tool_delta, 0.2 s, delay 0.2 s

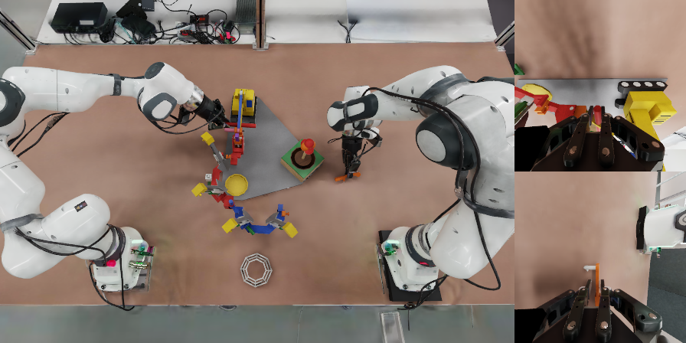R 371 1035 367, 7 74 -67, 6 -67 -74, 19. L -127 944 551, 52 85 -4, 7 0 100, 16. Camera 1058, 0 94 34, 100 0 0

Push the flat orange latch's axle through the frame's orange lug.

R499501499500500500481 L506499505500504500484
